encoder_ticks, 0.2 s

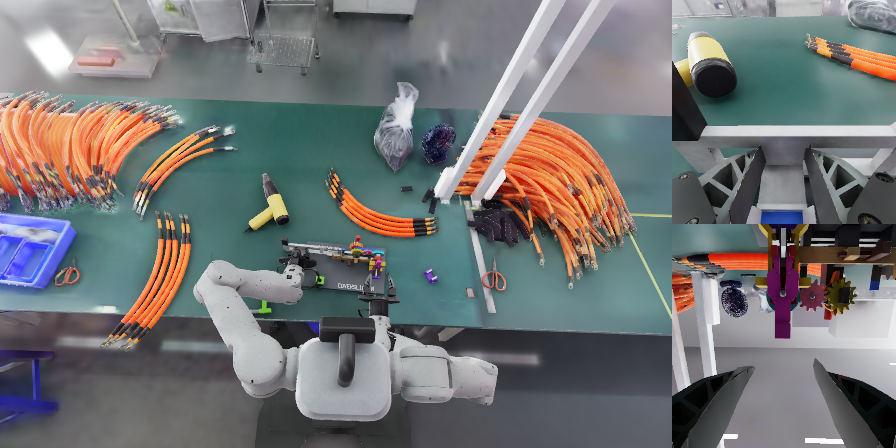R joints -88 -41 21 -117 -163 18 73, 374 -136 161, 100 -4 2, 4 100 1, 59. L joints 12 -52 45 -95 -102 -34 44, 524 175 40, 86 -5 -50, -6 -100 0, 33. Camera -104 26 1395, 48 0 -88, 3 -100 1
1044,1578,2284,716,189,2253,2876,59,2189,1460,2565,967,886,1664,2551,33

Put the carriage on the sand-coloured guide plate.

1044,1578,2284,716,189,2253,2876,58,2191,1452,2562,967,884,1664,2559,0
